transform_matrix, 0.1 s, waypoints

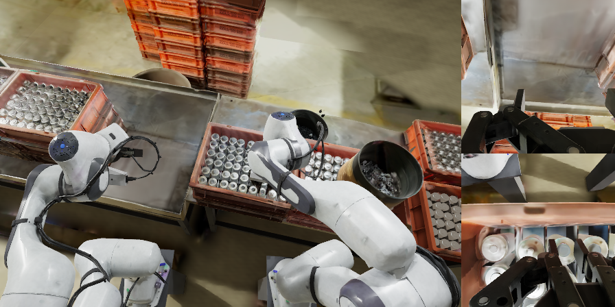R 273 -154 284, -32 4 -94, 16 99 -1, 24. L 347 352 388, 46 -1 -89, 1 100 -1, 88. Camera -84 -37 1192, 49 1 -87, 6 -100 1
right matrix: -0.932 0.163 -0.325 0.273 0.158 0.987 0.043 -0.154 0.328 -0.011 -0.945 0.284; gripper: 0.024
left matrix: -0.890 0.014 0.457 0.347 0.010 1.000 -0.011 0.352 -0.457 -0.005 -0.890 0.388; gripper: 0.088

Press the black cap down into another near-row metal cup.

right matrix: -0.950 0.033 -0.311 0.309 0.035 0.999 0.000 -0.176 0.311 -0.011 -0.950 0.317
